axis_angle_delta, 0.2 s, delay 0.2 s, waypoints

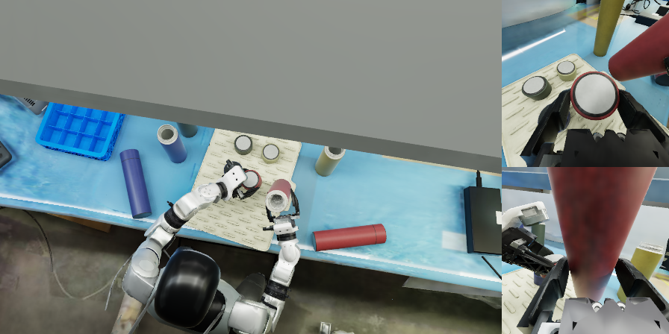R 342 -121 162, 86 45 22, 41 -89 21, 62. L 372 -28 112, 62 -60 -51, -68 -73 4, 61. Camera 53 -124 1328, 28 9 -96, 30 -95 0

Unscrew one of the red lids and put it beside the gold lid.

right position: -0.1 -0.2 -0.1; rotation: 0.77 0.64 -0.03 0.3; gripper: 2.2
left position: 3.2 -2.5 -7.7; rotation: 0.62 0.54 0.58 13.5; gripper: 2.0
